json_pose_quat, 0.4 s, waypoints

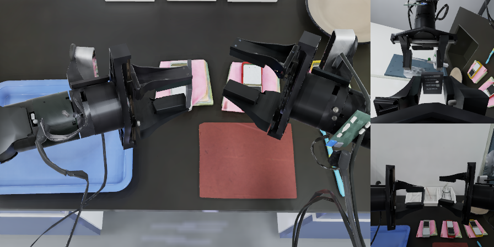R 251 -64 418, 46 88 -8, 26 -5 96, 57. L 229 10 409, 33 -93 -17, -28 7 -96, 33. Camera 5 -2 854, 38 1 -93, 0 -100 -1
{"right": {"position": [0.251, -0.064, 0.418], "rotation": [0.075, 0.264, 0.685, 0.675], "gripper": 0.057}, "left": {"position": [0.229, 0.010, 0.409], "rotation": [0.031, -0.220, 0.731, -0.645], "gripper": 0.033}}

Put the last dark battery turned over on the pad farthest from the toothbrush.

{"right": {"rotation": [0.075, 0.262, 0.689, 0.672], "gripper": 0.056}, "left": {"position": [0.229, 0.006, 0.424], "rotation": [0.017, -0.226, 0.706, -0.671], "gripper": 0.000}}
